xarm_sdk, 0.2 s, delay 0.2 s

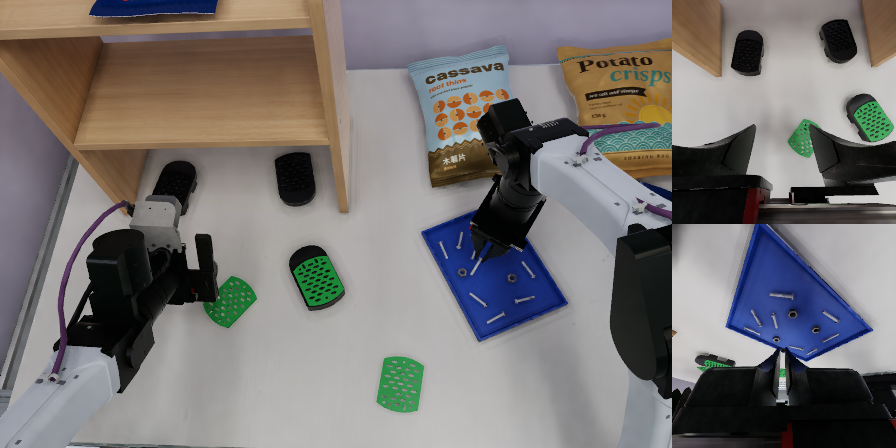R 350 -163 54, 4 5 -100, -52 -85 -7, 6. L 316 290 84, 81 -3 -59, -5 -100 -1, 83. Camera -14 -12 852, 46 9 -88, 4 -100 -8
right.set_servo_cartesian([350.0, -162.9, 53.8, -176.1, -0.4, -31.6])
right.set_gripper_position(63)
left.set_servo_cartesian([315.7, 289.7, 84.1, -179.5, -54.1, -3.1])
left.set_gripper_position(807)

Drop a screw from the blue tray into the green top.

right.set_servo_cartesian([344.3, -109.7, 77.0, -176.5, -18.2, -14.9])
right.set_gripper_position(0)
left.set_servo_cartesian([315.5, 289.5, 83.9, -179.5, -54.1, -3.2])
left.set_gripper_position(808)
